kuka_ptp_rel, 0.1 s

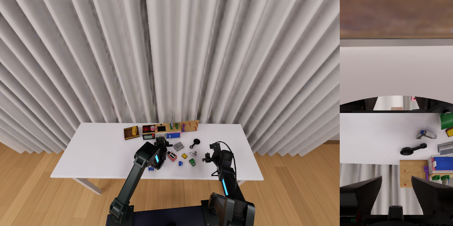R joints -22 62 21 -1 -16 -15, 295 -308 154, 77 1 -64, -1 100 0, 50. L joints -34 151 66 73 -34 -6, 502 29 42, 98 1 -18, -1 100 1, 39. Camera -112 -5 1016, 68 -4 -73, -6 -100 0

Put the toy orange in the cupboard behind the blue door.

R: GRIP(51.4)
L: PTP_REL {A1 0.30, A2 0.18, A3 0.74, A4 -0.54, A5 0.30, A6 0.07}
L: GRIP(26.6)
